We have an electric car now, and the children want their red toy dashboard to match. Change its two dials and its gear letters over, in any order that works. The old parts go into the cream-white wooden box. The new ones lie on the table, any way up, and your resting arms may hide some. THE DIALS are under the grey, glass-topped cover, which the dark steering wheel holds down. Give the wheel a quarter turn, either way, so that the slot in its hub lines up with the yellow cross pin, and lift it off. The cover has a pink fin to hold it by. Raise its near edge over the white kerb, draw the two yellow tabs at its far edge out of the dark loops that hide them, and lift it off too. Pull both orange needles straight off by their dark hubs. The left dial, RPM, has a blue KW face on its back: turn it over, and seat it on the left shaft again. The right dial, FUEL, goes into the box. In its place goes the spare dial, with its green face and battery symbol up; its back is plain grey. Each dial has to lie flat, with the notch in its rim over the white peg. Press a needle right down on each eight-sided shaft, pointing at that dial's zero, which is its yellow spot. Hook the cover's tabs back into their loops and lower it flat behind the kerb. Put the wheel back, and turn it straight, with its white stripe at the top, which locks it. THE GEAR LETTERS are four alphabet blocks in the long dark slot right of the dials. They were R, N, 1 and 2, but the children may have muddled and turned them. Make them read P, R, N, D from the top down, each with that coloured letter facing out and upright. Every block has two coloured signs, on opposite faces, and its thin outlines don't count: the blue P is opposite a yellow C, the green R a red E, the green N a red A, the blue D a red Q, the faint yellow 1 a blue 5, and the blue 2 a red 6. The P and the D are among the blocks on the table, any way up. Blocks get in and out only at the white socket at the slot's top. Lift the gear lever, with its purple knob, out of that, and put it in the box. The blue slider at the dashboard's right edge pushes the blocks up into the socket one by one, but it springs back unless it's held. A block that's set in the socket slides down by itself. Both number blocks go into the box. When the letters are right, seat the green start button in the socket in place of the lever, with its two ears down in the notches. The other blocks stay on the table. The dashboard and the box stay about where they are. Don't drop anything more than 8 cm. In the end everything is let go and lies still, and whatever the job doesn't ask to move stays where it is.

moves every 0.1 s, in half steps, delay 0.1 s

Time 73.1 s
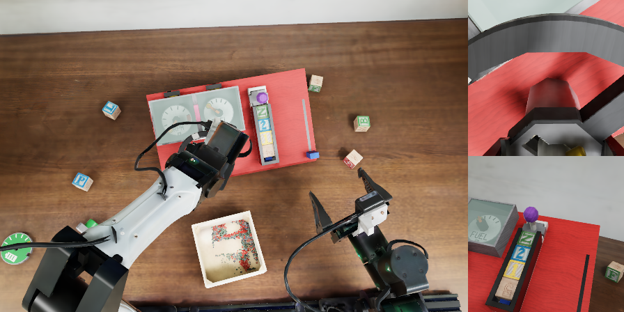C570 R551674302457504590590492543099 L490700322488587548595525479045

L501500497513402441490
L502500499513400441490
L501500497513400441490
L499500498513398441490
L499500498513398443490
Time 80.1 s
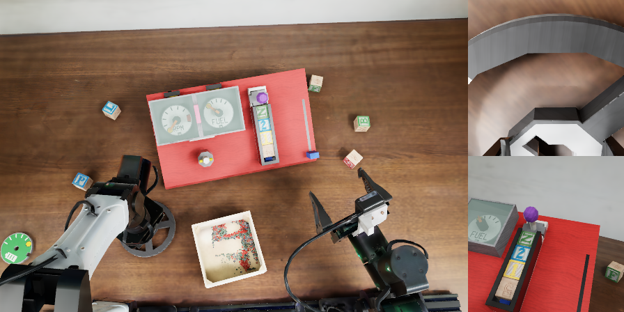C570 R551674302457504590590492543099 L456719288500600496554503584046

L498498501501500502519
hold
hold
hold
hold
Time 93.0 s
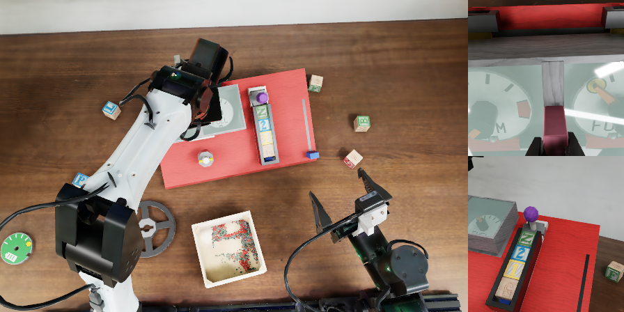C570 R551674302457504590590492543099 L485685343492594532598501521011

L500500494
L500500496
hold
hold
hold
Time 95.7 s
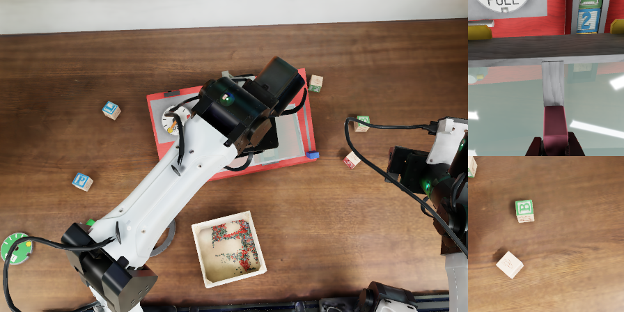C570 R590666313511574567599498485099 L512662319503596529598492516011

R561504506481522497500 L569538485482498492490
R539498506490514496500 L573546479481500495490
R520488502498508496500 L577550477481498495490
R514484503500504496500 L568546481483498494490
R512486502 L569554474481498497490
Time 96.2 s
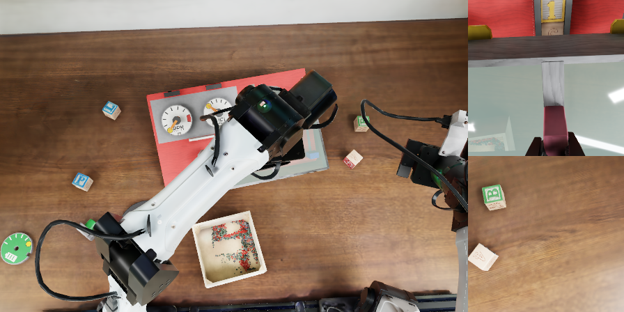C570 R596668313517580558597496477099 L524666313506598521598491517011

R512488502 L569558472480498498490
R512488504 L562554477482498499490
R510492503 L562562472480498499490
R507496501 L563566470478498500490
L557560475482498499490
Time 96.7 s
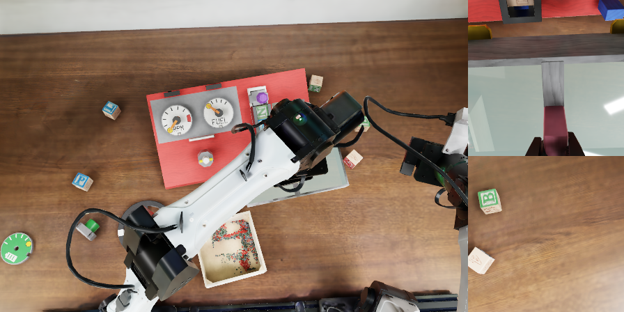C570 R598667313519580558597495475099 L534674308506599514598492518011

L557568470481498501490
L556574468479498502490
L550570475482498503490
L550580473482498503490
L550584473482496503490
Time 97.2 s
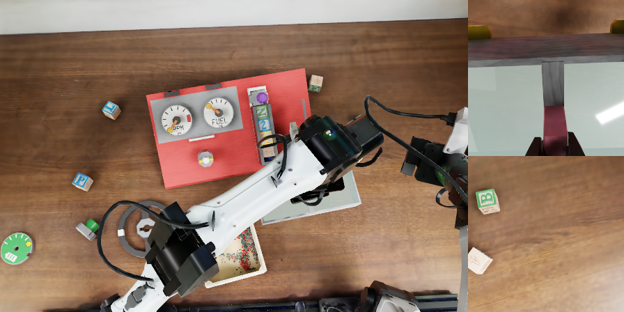C570 R598667313519580557597494475099 L542683301502600505598497518011

L543574478484496502490
L533584480483498505490
L528582484486498503490
L524582484487498505490
L512576482484498509490
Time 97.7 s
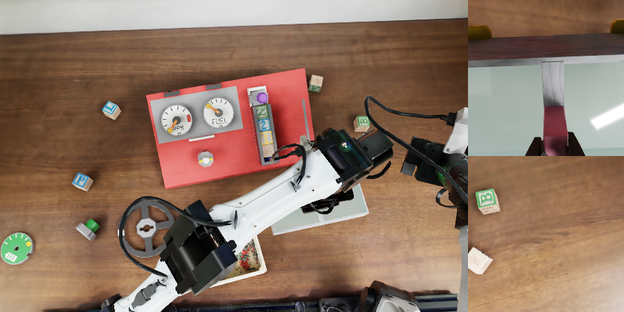C570 R598667313519580557597494475099 L548692299502600502598498519011

L507578484485498510490
L504574490488500507490
L503572490488500507490
L499570487488500507490
L502566488488500507490
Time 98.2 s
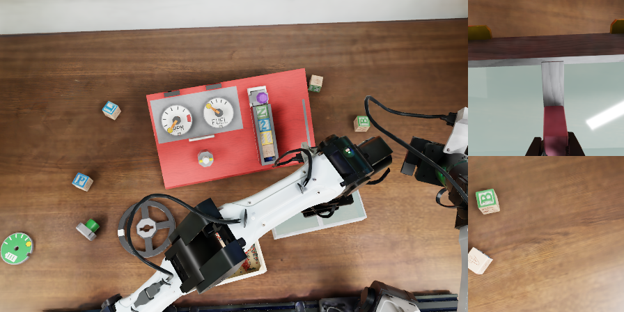C570 R598667313519580557597494475099 L549698298500600500598500520011

L500564489488500507490
L502560488490500506490
L502562488489500505490
L499562487488500507490
L499556487488500507490
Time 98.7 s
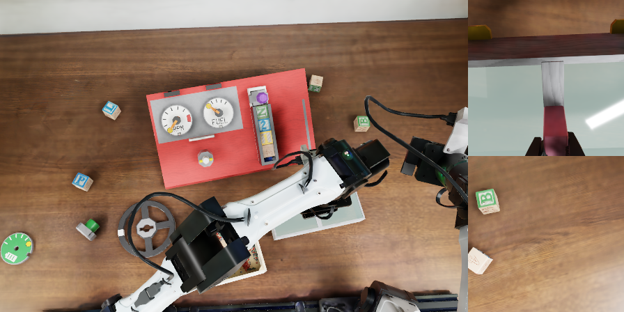C570 R598667313519580557597494475099 L549702298500600500598500520011

L499550487489500505490
L499550487489500505490
L499546487490500506490
L500540489489500505490
L503540490489500505490
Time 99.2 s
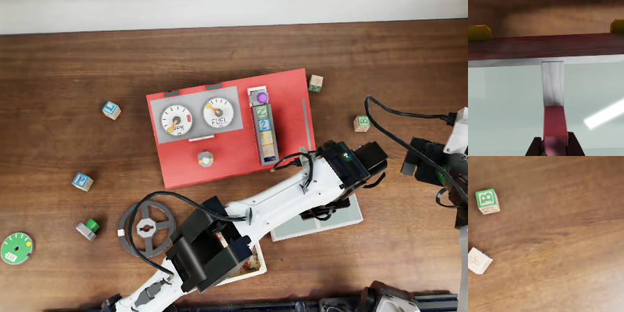C570 R598667313519580557597494475099 L549704298499600499598501520011

L503536490491500504490
L502524495494500502490
L503508497
hold
hold
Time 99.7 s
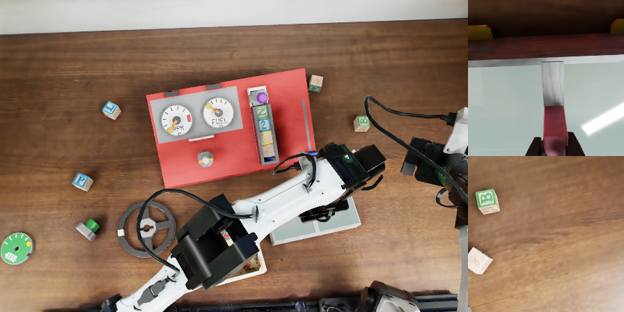C570 R598667313519580557597494475099 L549708297497600495598503520011

hold
hold
L498502501500500500526
L498502501500500500526
L497502499498500501518
L496502500
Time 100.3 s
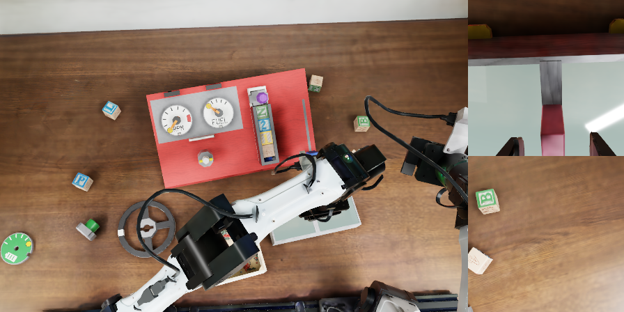C570 R598667313519580557597494475099 L550708297498600496598503520035

L497502499
hold
L496502500
hold
L496482502
L496462502
L489438526507506497500
L487418553514514488500
L471420568519520488500
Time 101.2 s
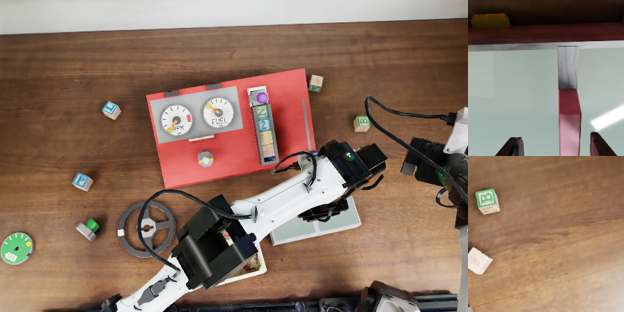C570 R598667313519580557597494475099 L548706296495600493598506518035

L456414583523524486500
L448406590526526485500
L456418567523522488500
L452430563525524492505
L444440559526526496505
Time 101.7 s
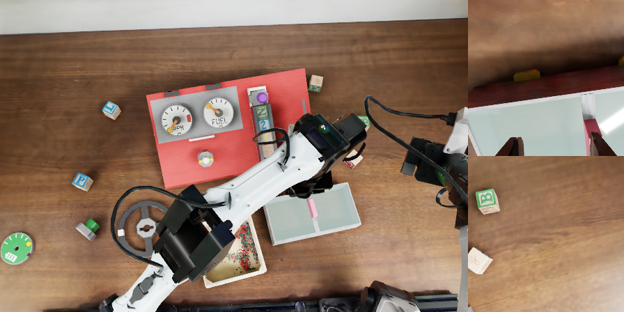C570 R598667313519580557597494475099 L540698307500600499600500507036

L432438567529528497500
L442438560526522496500
L438436560527522498500
L433438558528524499500
L421438560529526503500
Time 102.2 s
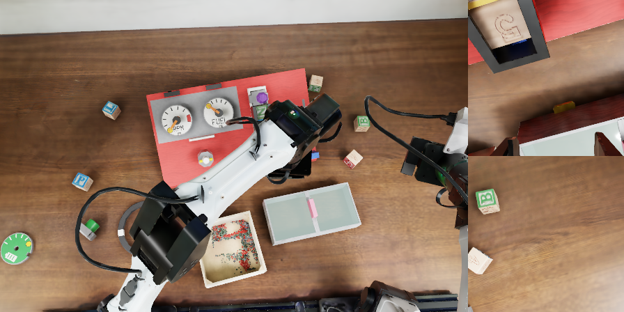C570 R598667313519580557597494475099 L530694316502600508600499493039

L434442551527520502500
L433442547528522504500
L427444545528524506500
L413444551529526508500
L427444545526520507500
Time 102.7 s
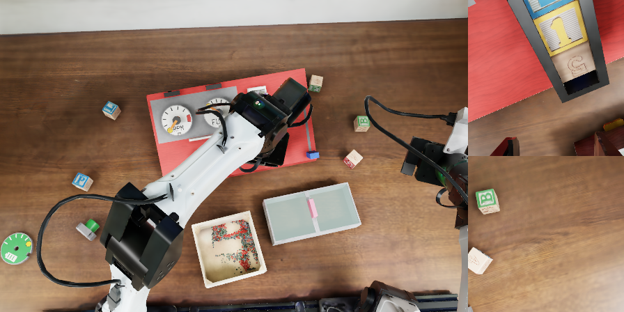C570 R598667313519580557597494475099 L518690323502598517598501480039

L425446539527520508506
L422450536529522512506
L407450536528524515500
L422450532525518514500
L421452528526518515500
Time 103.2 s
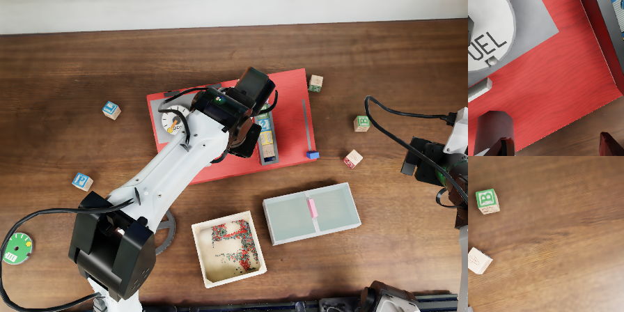C570 R598667313519580557597494475099 L504687329500596527595509469045

L418456527526520517500
L401456527528522521500
L420456522524516516500
L427458517522516517500
L432464515520516518500
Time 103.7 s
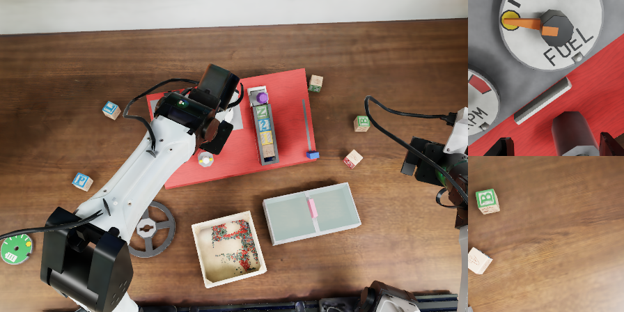C570 R598667313519580557597494475099 L490685333496593536590519460045

L430468513518514518500
L434466514518510517500
L453464511518508512500
L462470513517506510500
L467474514515504509500
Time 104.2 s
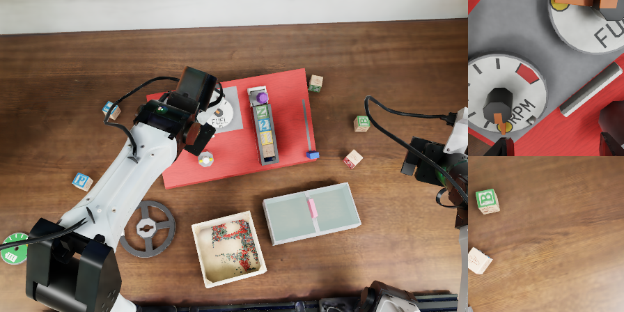C570 R598667313519580557597494475099 L481686334493591541584528454045

L467478515514502507500
L467478515513500505500
L469478515513500505500
L471478514513500505500
L471478514511500506500
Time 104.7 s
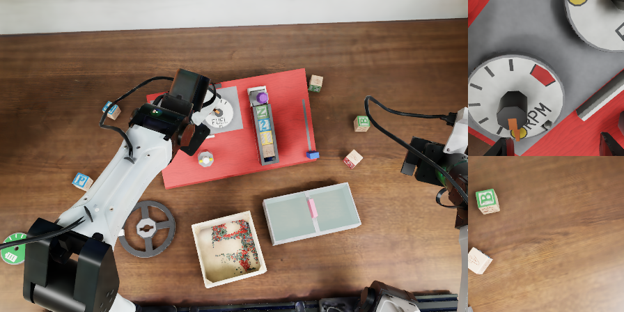C570 R598667313519580557597494475099 L479688336491590543582531452045

L474476511511498506500
L478474509510498504500
L481474508510498504500
L481472508512496502500
L482472509512496502500
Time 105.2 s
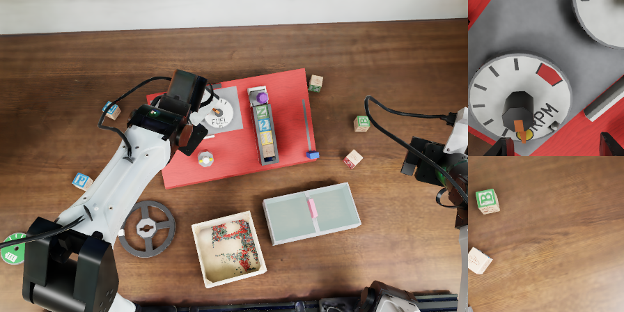C570 R598667313519580557597494475099 L477689336491589544581532451045

L482470509512496502500
L485470506510498503500
L491478504507498501500
L497488503
L499496503
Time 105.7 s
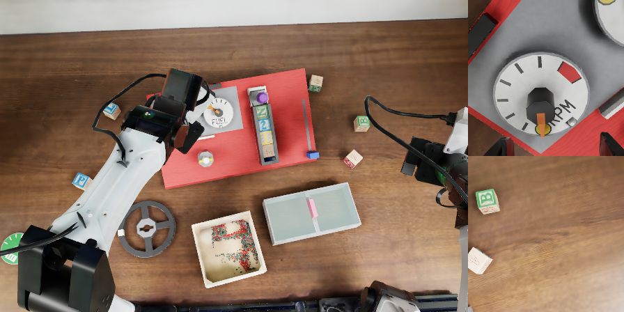C570 R598667313519580557597494475099 L475685337489587548581535454045

hold
hold
L495504509
L491512515502498499500
L490522517
L495532513
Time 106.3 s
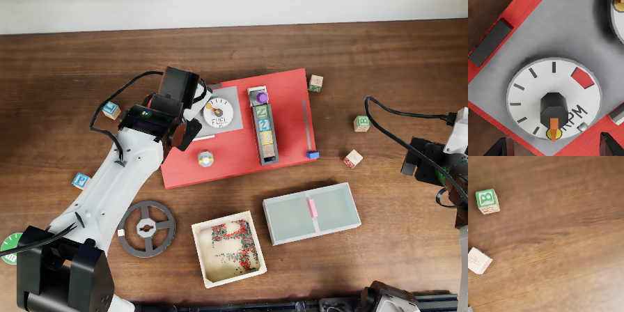C570 R598667313519580557597494475099 L474684339489586550582536456045

L497540503493500503500
L501546502490502502500
L501550502490502502500
L499550503490502502500
L500548500490502502500
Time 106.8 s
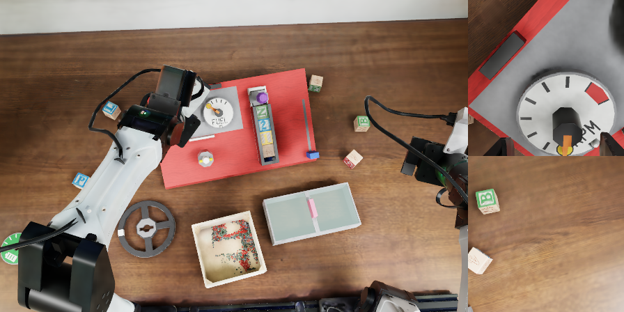C570 R598667313519580557597494475099 L473685342489584552582537457045

L501548502490502502500
L501548502490502502500
L501544497490500502500
L502542495487500501500
L502536495489500500500
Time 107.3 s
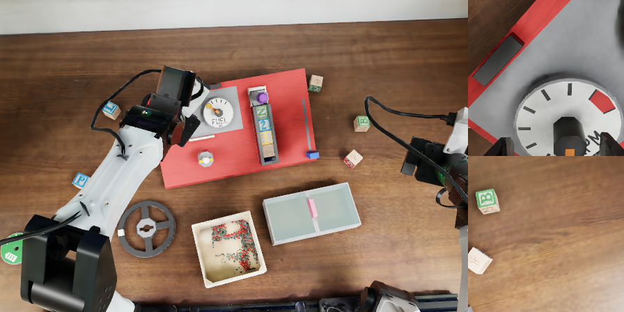C570 R598667313519580557597494475099 L473688343489584552582538457045

L502534495490500502500
L502532495492500501500
L502532495492500501500
L502528495492500501500
L503518497
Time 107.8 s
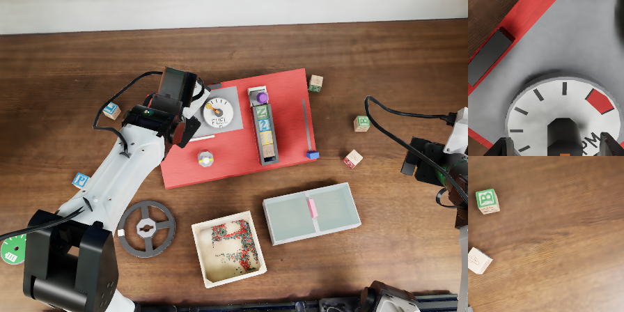C570 R598667313519580557597494475099 L473691343488586550582537456045

L503508497
L501502497
hold
hold
L502502499499500498460
L502502499499502498460
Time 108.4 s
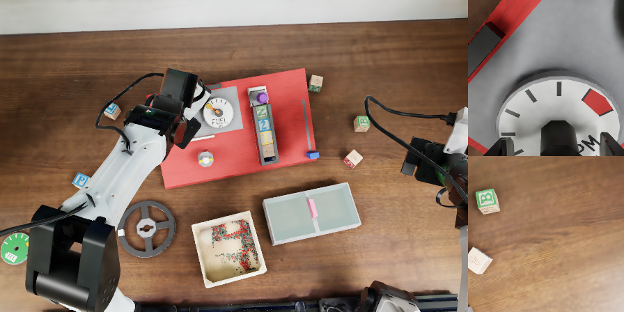C570 R598667313519580557597494475099 L473692342488586549582537456034

L501502497499502498478
L499500498500500500484
L498500501500500500484
L500500500500500500484
L500500500
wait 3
L500494496
L501486491
L502474484
L504460477
L505460481
L504462483
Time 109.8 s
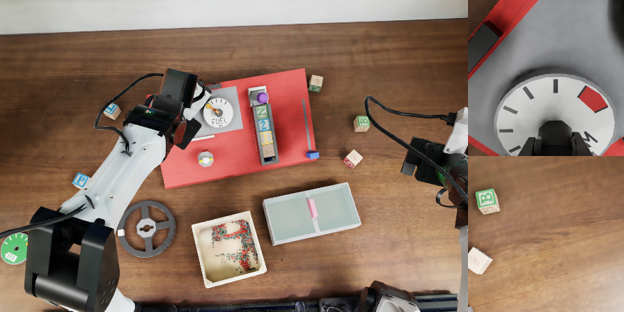C570 R598667313519580557597494475099 L473691342489587549582536456017

L502472488
L502476495
L504472505507500501490
L504472505507500501490
L505472507509500501490
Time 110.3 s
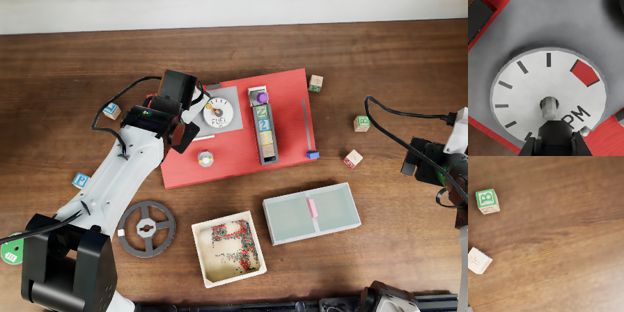C570 R598667313519580557597494475099 L472691338488588545582535454017

L506472509508500499490
L507476506508500499490
L505482507
L505488507
L502492506
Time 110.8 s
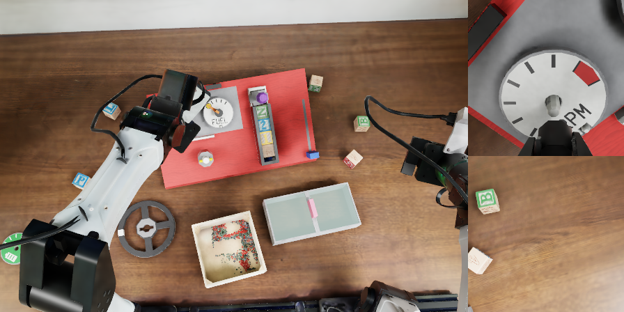C570 R598667313519580557597494475099 L473688339487587548582536456017

L502496504
hold
hold
L491492493497488493490
L481484484495476487490
L472488483492464481490
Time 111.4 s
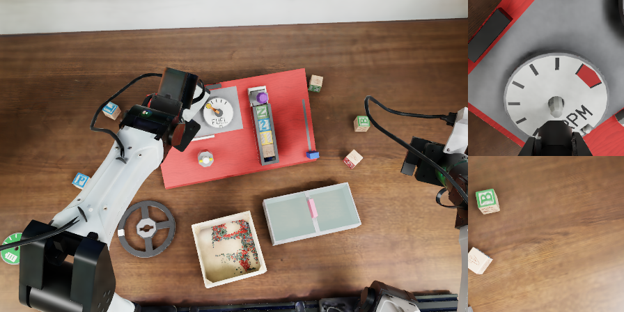C570 R598667313519580557597494475099 L473687338487587547583535457017

L468496489493456477490
L460506492492452475490
L459516491489450474490
R480486519498494501500 L467520492490454476490
R461472537496486500500 L472524494489460479490
